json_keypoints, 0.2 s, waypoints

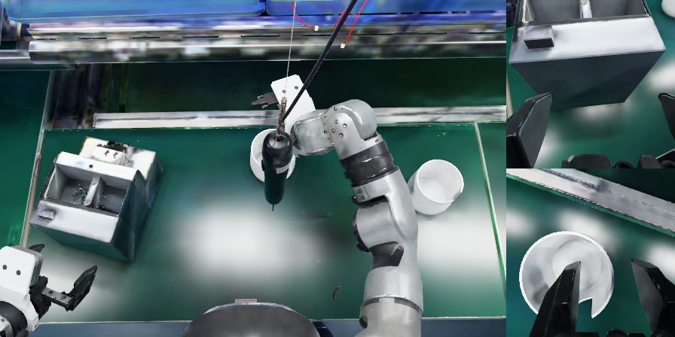R 384 -63 83, 39 16 -91, 36 -93 -2, 39. L 166 269 140, 74 -33 -59, -39 -92 3, 81. Camera 15 1 868, 37 0 -93, -1 -100 0
{"right": {"points": [337.3, -82.8, 192.3, 373.1, -35.4, 83.9, 394.2, -90.8, 82.8]}, "left": {"points": [76.9, 308.9, 210.8, 145.9, 222.6, 141.9, 185.2, 316.1, 138.8]}}

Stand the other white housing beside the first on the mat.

{"right": {"points": [340.7, -84.4, 164.1, 376.9, -38.4, 55.2, 397.8, -94.3, 54.8]}, "left": {"points": [76.9, 308.9, 210.9, 145.9, 222.6, 141.9, 185.2, 316.1, 138.9]}}
